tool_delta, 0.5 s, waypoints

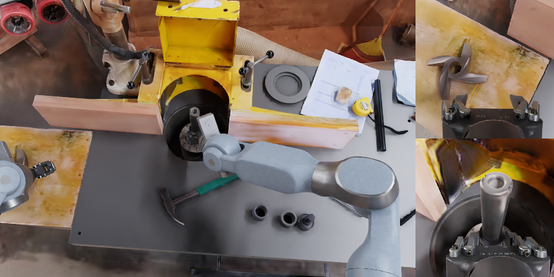R -39 1048 509, -26 76 59, 92 0 40, 45. L -491 966 325, -19 91 37, 89 0 46, 76. Camera 1064, 0 91 41, 100 0 0

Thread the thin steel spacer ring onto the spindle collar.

R495499504500500500455 L500500500500500500499
